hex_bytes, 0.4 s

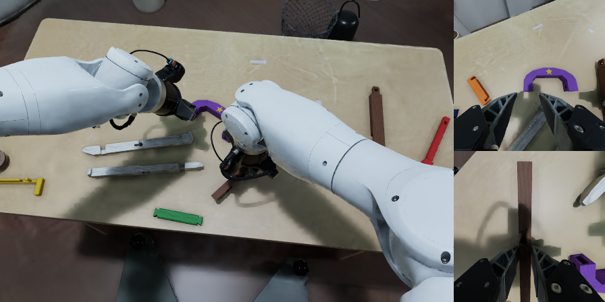R 54 722 288, 0 100 0, -70 0 72, 16. L -104 665 421, 29 87 40, 80 0 -60, 38. Camera 745, 0 91 41, 100 0 0

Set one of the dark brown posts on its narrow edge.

7FC806856800800800FFF800800800800800800803
